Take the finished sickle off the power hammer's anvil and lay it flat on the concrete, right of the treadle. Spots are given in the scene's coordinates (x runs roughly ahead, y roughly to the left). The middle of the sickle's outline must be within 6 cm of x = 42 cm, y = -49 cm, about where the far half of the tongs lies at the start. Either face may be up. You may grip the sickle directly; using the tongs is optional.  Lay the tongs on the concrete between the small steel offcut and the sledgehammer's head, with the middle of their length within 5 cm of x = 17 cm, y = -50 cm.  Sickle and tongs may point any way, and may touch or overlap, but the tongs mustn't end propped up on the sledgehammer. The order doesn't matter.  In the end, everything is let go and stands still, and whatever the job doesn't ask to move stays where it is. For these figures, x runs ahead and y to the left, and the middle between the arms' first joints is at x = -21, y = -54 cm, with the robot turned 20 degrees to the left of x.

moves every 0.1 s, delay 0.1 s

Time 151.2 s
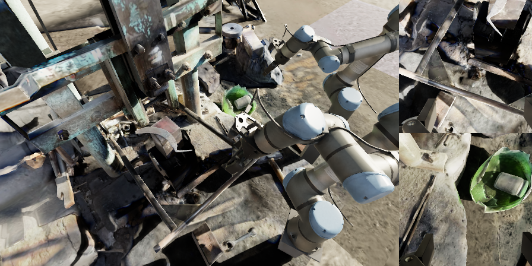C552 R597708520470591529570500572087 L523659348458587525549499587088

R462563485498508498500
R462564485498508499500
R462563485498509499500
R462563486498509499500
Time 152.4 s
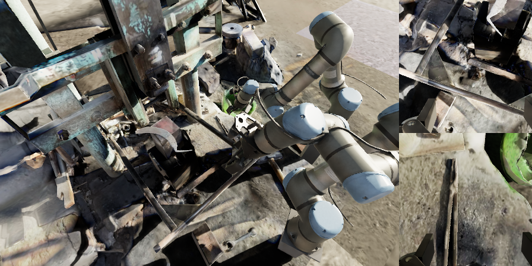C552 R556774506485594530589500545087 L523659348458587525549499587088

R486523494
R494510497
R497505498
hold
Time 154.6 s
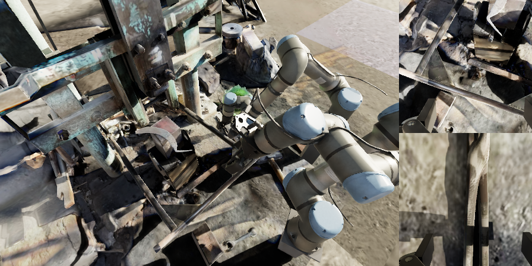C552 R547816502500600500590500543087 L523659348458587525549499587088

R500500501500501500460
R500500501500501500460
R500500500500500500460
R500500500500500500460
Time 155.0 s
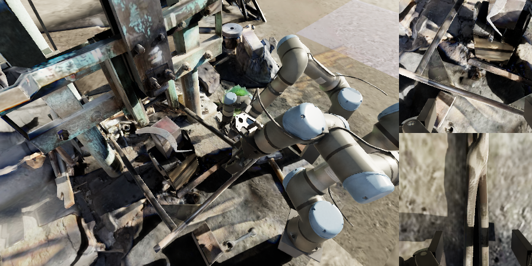C552 R547816503500600500591501542063 L523659348458587525549499587088

R500500500500500499460
R500500500500500499460
R500500500500500500469
R501500500500500500474
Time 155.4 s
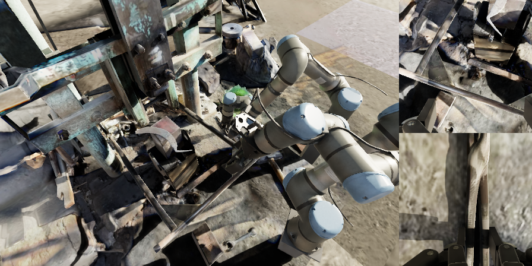C552 R547816503500600500591500542026 L523659348458587525549499587088

R501500500500500500474
R501500500500500500474
hold
hold
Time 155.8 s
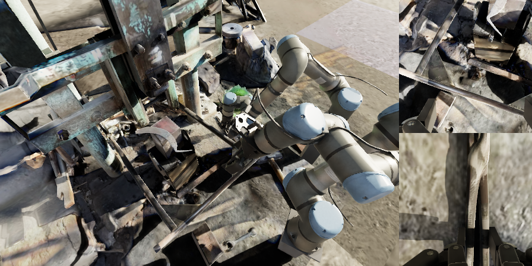C552 R547816503500600500591500542026 L523659348458587525549499587088

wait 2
R500495500
R500489500
R502473501
R502460503
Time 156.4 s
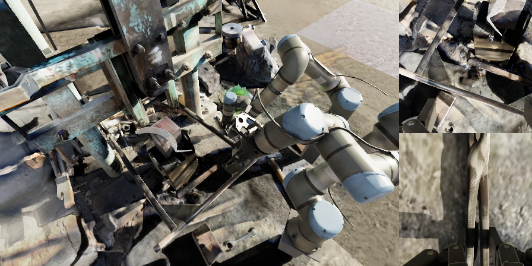C552 R547814503500600500591500542026 L523659348458587525549499587088

R505452505
R506452506
R505463505
R503474504
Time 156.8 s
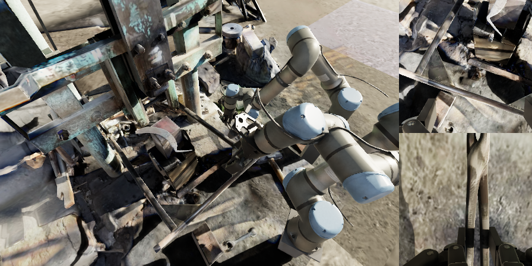C552 R549799504500600500591500542026 L523659348458587525549499587088

R501489502
R501494501
hold
hold
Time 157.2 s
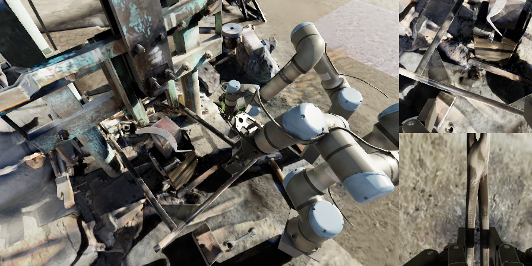C552 R550795505500600500591500542026 L523659348458587525549499587088

hold
hold
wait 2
R504500496500503500490
R508500493500506500490
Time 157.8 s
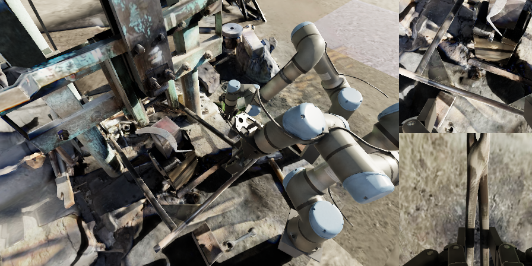C552 R550794505500600500591500542026 L523659348458587525549499587088

R519499483500515500490
R526497475501521500490
R538497465501530500490
R542496461501534500490
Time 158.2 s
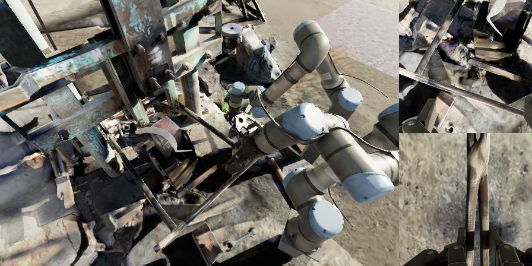C552 R558794499500600500597500523026 L523659348458587525549499587088

R548497458500538500490
R547496458500537500490
R548496457500538500490
R547496457500537500490
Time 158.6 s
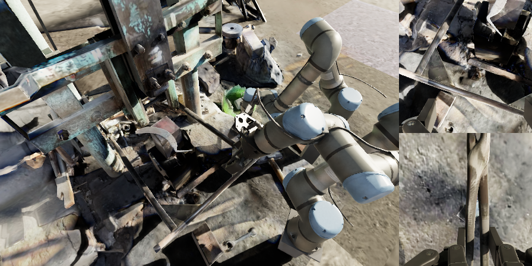C552 R575793484501600500597500477026 L523659348458587525549499587088

R546499459500537501490
R544501461500537501490
R532517471500527500490
R522530479500516500490
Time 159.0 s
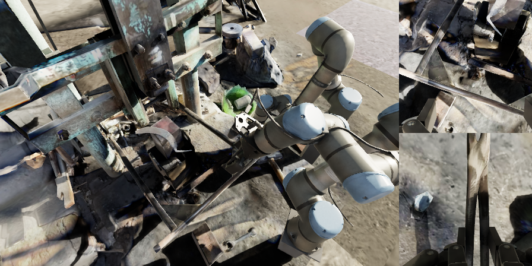C552 R591793470500600500577500436026 L523659348458587525549499587088

R509545491500505500490
R506548496
R501541500
R501530500
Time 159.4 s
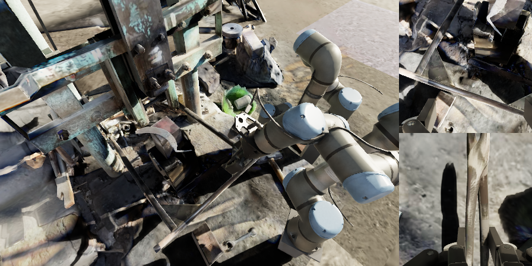C552 R595807466500600500571500429026 L523659348458587525549499587088

R500519500
R500516500
R500510500
R500505500
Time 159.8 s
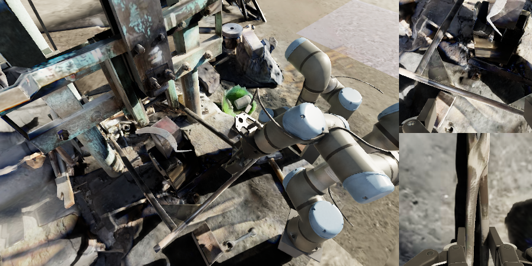C552 R595814466500600500571500429026 L523659348458587525549499587088

hold
hold
R500501500500500500526 L497502504
R500501500500500500526 L493505507501502500500
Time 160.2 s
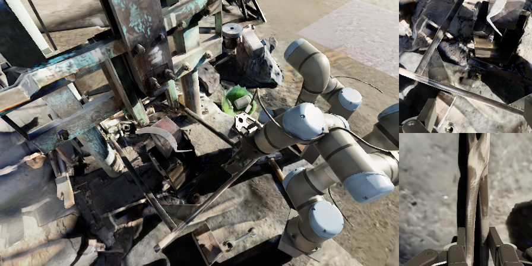C552 R595815466500600500571500429026 L523659348458587525549499587088

R500501500500500500526 L484512517501504501500
R500500500501500500518 L477516524502506501500
R500495500501500500506 L467523537503508501500
R501489500 L461527541503509501500
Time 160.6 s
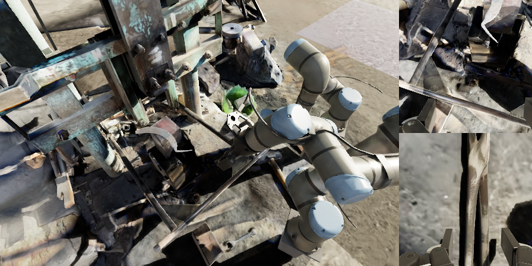C552 R595815466500600500571500429051 L517662355458586529554498584088

R500473500 L457531547503510501500
R500461500 L457531547503510501500
R502445503 L456530548504511501500
R506438507 L456529547504511502500
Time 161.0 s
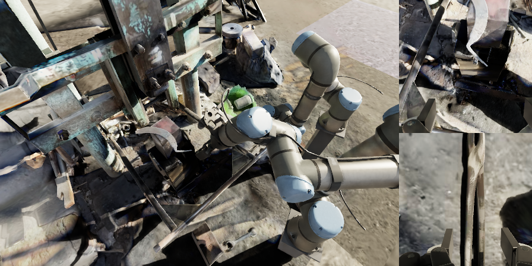C552 R595804466500600501571501429051 L501673371461584537564495577088

R517442523500497500500 L456528546504510502500
R526452537499495500500 L457529546503510502500
R536467551500493500500 L463525540503509501500
R538475554500494500500 L468521535502508501500
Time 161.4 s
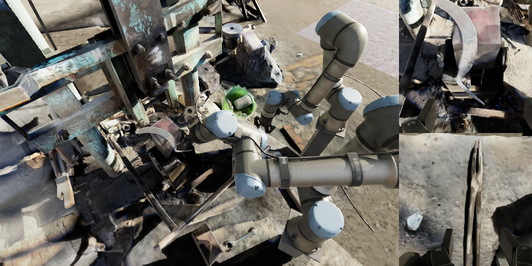C552 R601785475500600500573500432051 L486683388464581546573494568088

R541481556500494500500 L479514523502505501500
R541482556500494500500 L485510516501503501500
R541482556500493500500 L494504507
R541482556500493500500 L497502503
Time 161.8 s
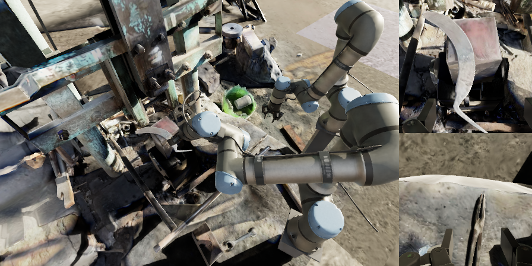C552 R616778495500600500579500438051 L478689396466580550577493563088

R541481557500494500500
R541481556500494500500
R541482556500494500500
R541482555500493500500
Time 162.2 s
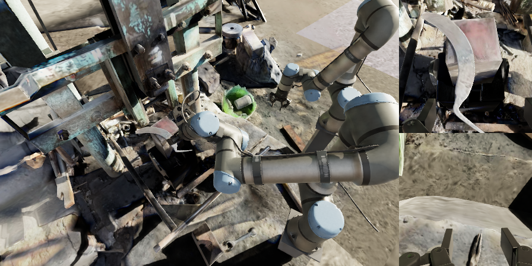C552 R631771515500600500583500445051 L478689396467580550577493563088

R535484548500494500500
R529486541500495500500
R519491528
R513493519
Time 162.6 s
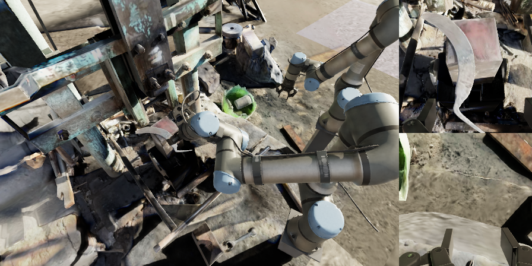C552 R643765532500600500587500451051 L478689396467580550577493563088

R506497507
R503499503
hold
hold
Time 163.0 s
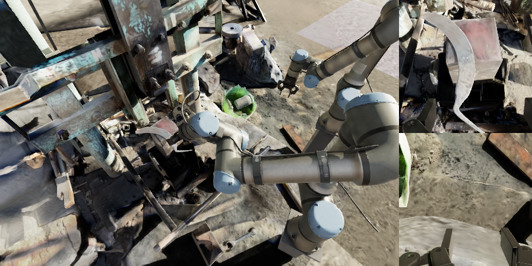C552 R646764535500600500587500451051 L478689396467580550577493563088

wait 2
R500500500500499500536 L498505503499501499500
R500500500500499500536 L495510506498501498500
R500500500500499500536 L488525514496503495500
R500500500500500500523 L484536519494504493500
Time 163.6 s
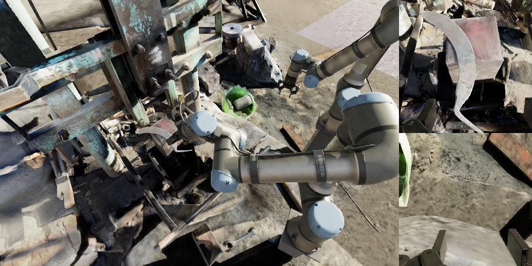C552 R646764535500600500588500452070 L477691397468581549578493562088

R500500500500500500511 L478547525492505491500
L477550527491505491500
L481543523492504492500
L487534517494504494500
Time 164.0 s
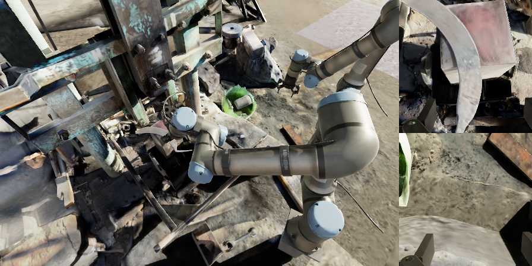C552 R646764535500600500588500452087 L469706406479588542580491559088

L493523511497502497500
L495521510
L497517508
L498517507
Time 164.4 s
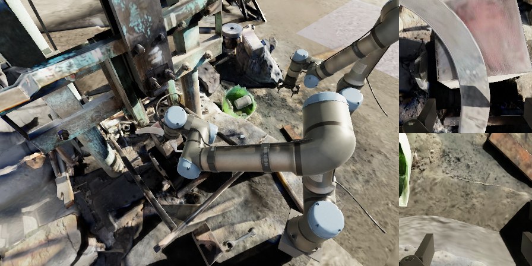C552 R646764535500600500588500452087 L466715410483590539581490557088

L500510504
L501506502
L502503501
L502502501
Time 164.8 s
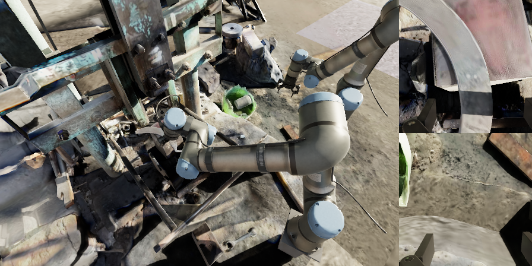C552 R646764535500600500588500452087 L465718411484590539581490557088

L502502501
L501502501
L501502501
L501502501
L501502500
L501502500
L501502500
L501502500
L501502500
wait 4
L500500501500500500460
L500500500500500500460
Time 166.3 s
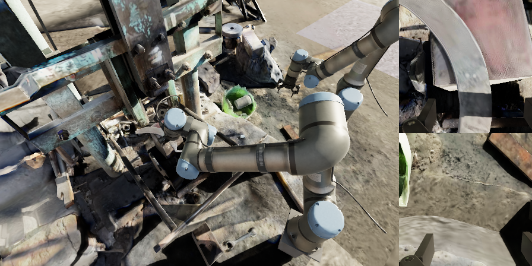C552 R646764535500600500588500452087 L466718411484591539581490557087

L500500500500500500460
L500499500500500500460
L500499500500500500460
L500499500500500500460
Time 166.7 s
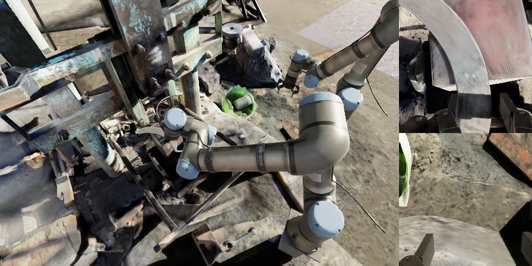C552 R646764535500600500588500452087 L466718411484591539581490557038

L500499500500500500470
L500499500500500500470
L500499500500500500470
hold
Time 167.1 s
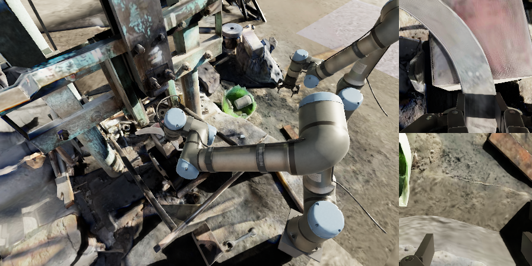C552 R646764535500600500588500452087 L466718411484591539581490557031

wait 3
L501494499
L501488498
L513484489
L523485480
L535487472
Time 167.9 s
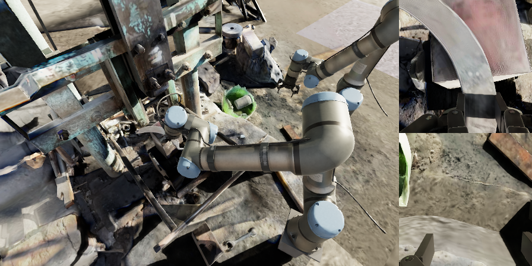C552 R646764535500600500588500452087 L468714409484591539582490557031

L536489472
L529492478
L519495485
L508498493
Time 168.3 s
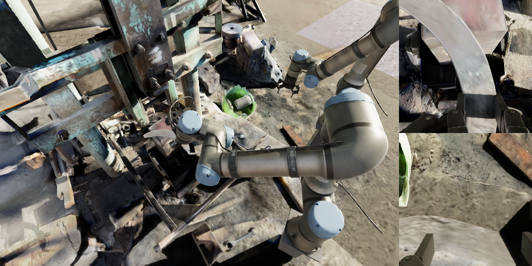C552 R646764535500600500588500452087 L480710401484591539582490557031

L503500496
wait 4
L505501503
L510501507
L523501519499498501490
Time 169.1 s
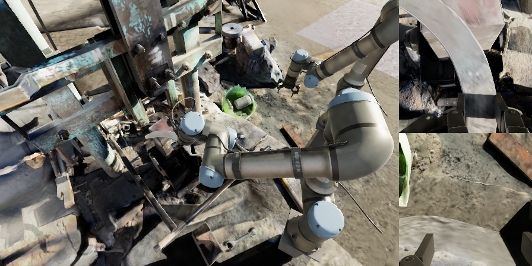C552 R646764535500600500588500452087 L482710400484591539581490557031

L531500526499498502490
L545500538498497502490
L552499542498497502490
L558500547498497503490
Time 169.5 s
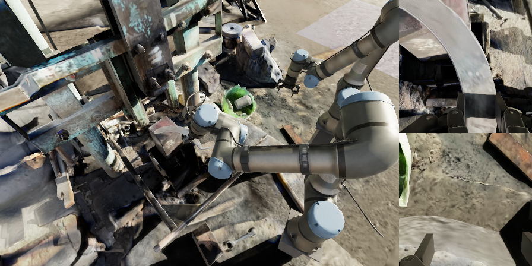C552 R646764535500600500588500452087 L494711410481591537580492560031

L557500546499497503490
L556502548499497503490
L554503549498496503490
L552507552498497503490
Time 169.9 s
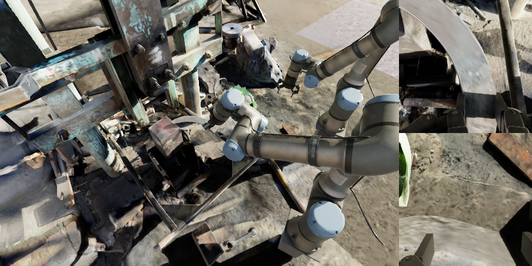C552 R646764535500600500588500452087 L515711426477591535578496563031

L550510554498497503490
L546512557499495502490
L544514558499492501490
L541517559500489500490
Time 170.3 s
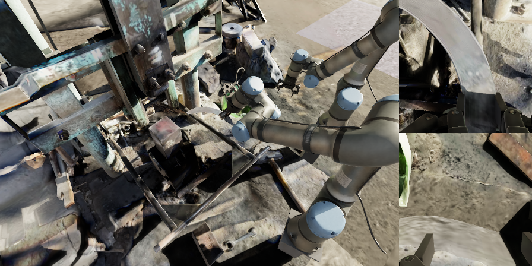C552 R646764535500600500588500452087 L533715446472591531574500567031

L539519560500489500490
L536522561500489500490
L533524562500490500490
L532526562500489500490
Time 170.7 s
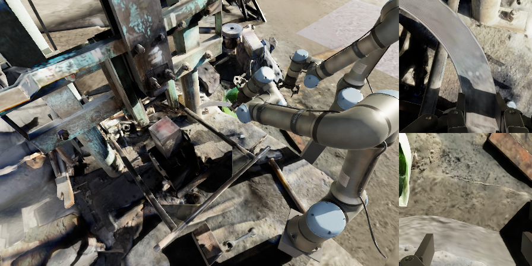C552 R646764535500600500588500452087 L546722467468591527564500576031

L531526562500489501490
L531527562500489501490
L530528562500490500490
L527534559500489500490
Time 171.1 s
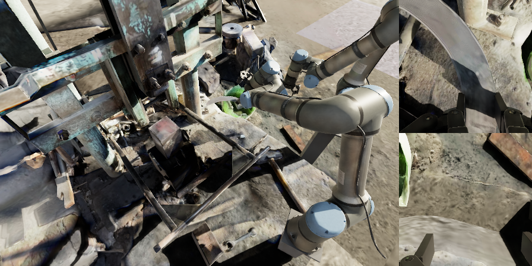C552 R646764535500600500588500452087 L558731490464591522553500585031

L524541556500488500490
L515554545500485500490
L508561538500484500490
L498569523500483500490
